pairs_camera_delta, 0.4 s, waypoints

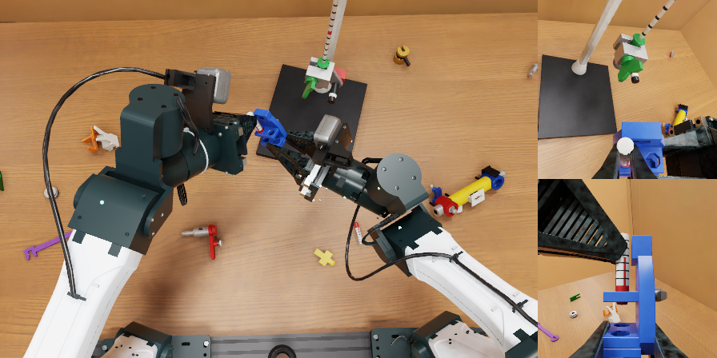R 13 -57 684, -88 -46 11, 47 -82 33, 25. L -28 -79 646, 62 -41 67, 78 22 -59, 7. Camera 928, 0 -32 -95

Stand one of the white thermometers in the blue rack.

R: position x=+0 y=+0 z=+0 grip=-25 | L: position x=+3 y=+5 z=+7 rotation rx=+0.0 ry=+0.1 rz=-0.2 grip=-7
